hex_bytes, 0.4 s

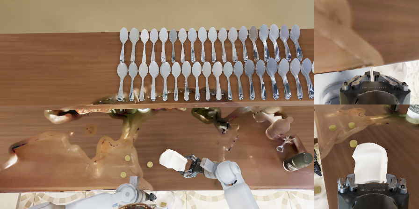R 118 1341 287, -62 73 29, 43 0 90, 75. L -16 1454 134, 43 90 5, 90 -43 -5, 8. Camera 1380, 0 91 43, 100 0 0

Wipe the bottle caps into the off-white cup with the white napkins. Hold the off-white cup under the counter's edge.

8EBA878EE9048006F9AA27FF81880A800800800FFF
